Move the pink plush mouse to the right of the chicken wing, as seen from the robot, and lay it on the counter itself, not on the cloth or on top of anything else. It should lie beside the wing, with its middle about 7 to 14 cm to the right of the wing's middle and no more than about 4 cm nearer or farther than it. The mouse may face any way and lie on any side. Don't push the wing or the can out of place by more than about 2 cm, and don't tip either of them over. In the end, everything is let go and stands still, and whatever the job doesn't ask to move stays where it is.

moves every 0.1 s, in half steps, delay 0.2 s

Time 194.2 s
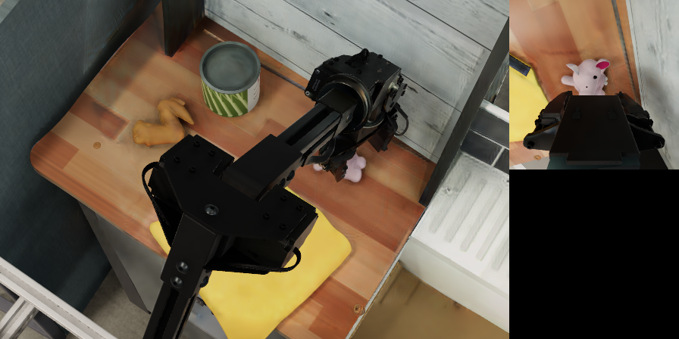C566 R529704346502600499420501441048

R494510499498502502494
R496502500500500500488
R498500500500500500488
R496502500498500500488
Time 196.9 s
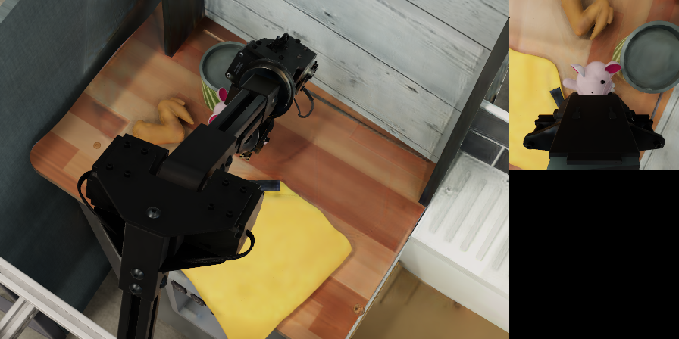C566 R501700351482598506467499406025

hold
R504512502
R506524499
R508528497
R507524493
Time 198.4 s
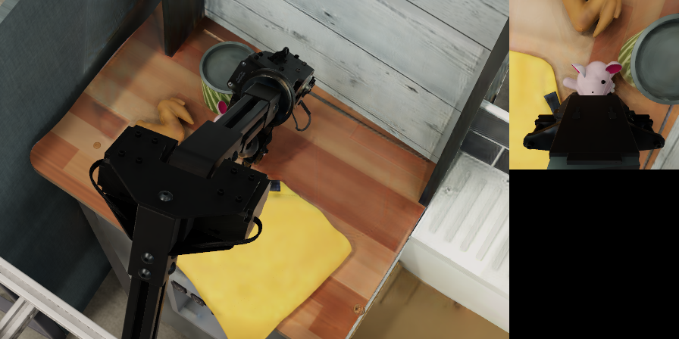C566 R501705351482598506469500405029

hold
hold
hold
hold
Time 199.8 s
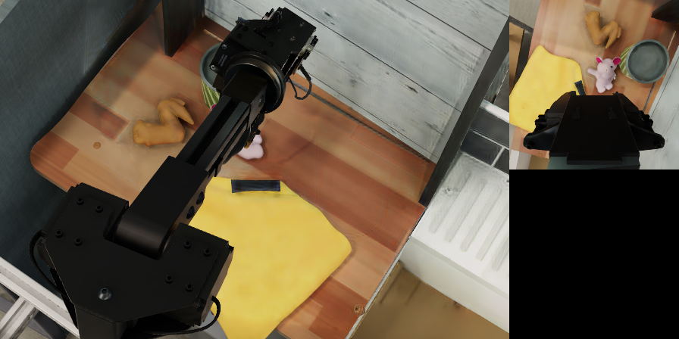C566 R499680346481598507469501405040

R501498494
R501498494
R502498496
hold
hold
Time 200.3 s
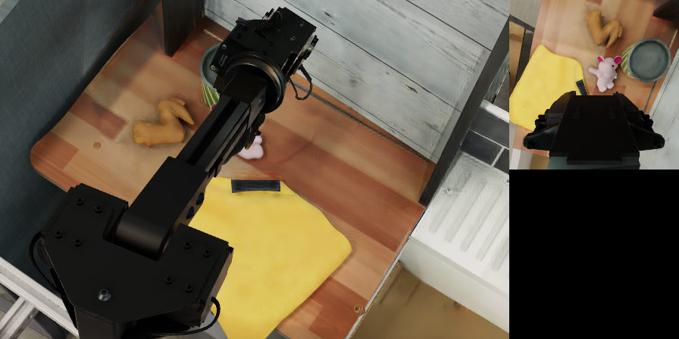C566 R499680345481598506469500405040

hold
hold
hold
hold
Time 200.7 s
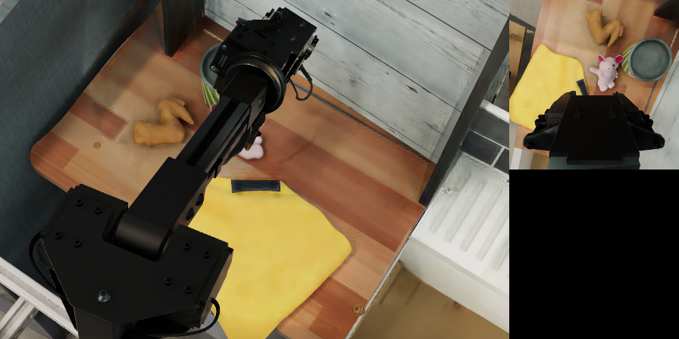C566 R500680345481598506469500405040

hold
hold
hold
hold
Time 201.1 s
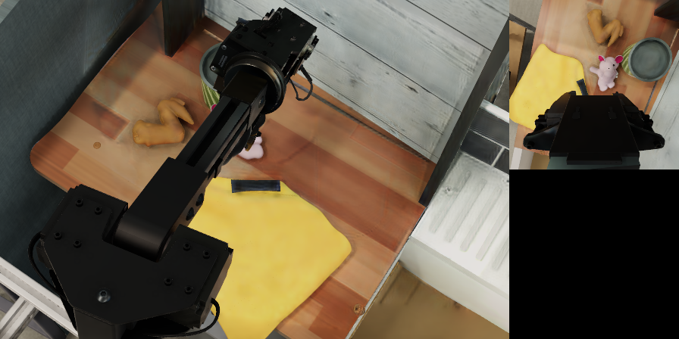C566 R500680345481598506469500405040

hold
hold
hold
hold
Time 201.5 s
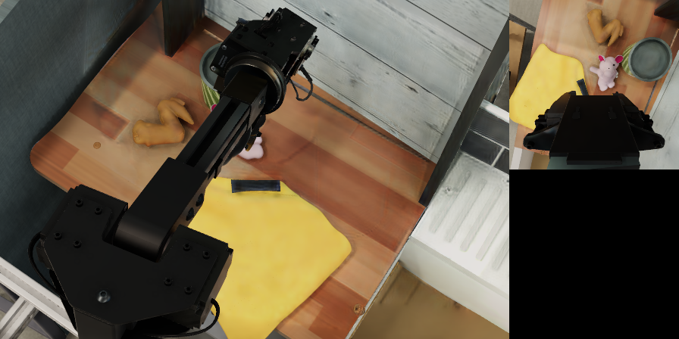C566 R500680345481598506469500405040

done
